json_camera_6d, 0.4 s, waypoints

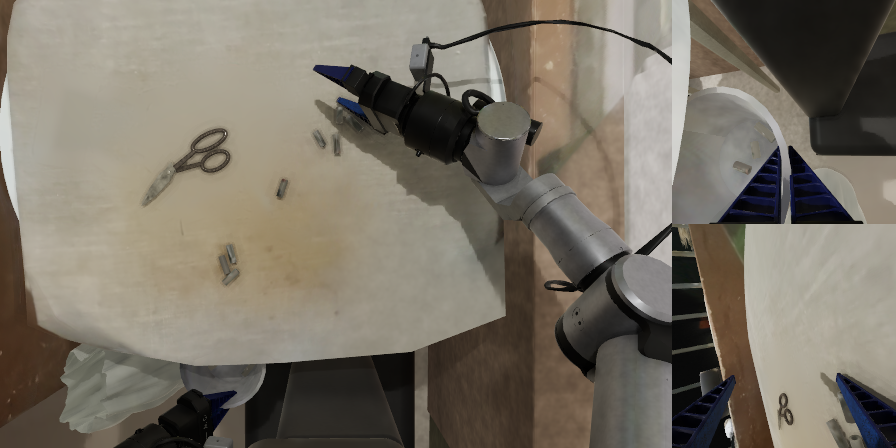R -6 -221 788, -76 -50 41, 34 23 91, 103. L -192 322 916, 58 -22 78, -1 96 28, 9. Camera 847, 3 0 -100
{"right": {"position": [-0.006, -0.221, 0.788], "rotation": [0.547, -0.837, 0.005, 0.340, 0.228, 0.912], "gripper": 0.103}, "left": {"position": [-0.192, 0.322, 0.916], "rotation": [0.815, 0.169, -0.554, -0.009, 0.960, 0.280], "gripper": 0.009}}

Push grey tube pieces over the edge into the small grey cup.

{"right": {"position": [-0.050, -0.159, 0.788], "rotation": [0.581, -0.814, 0.016, 0.326, 0.250, 0.912], "gripper": 0.103}, "left": {"position": [-0.193, 0.322, 0.916], "rotation": [0.815, 0.172, -0.554, -0.011, 0.959, 0.282], "gripper": 0.000}}
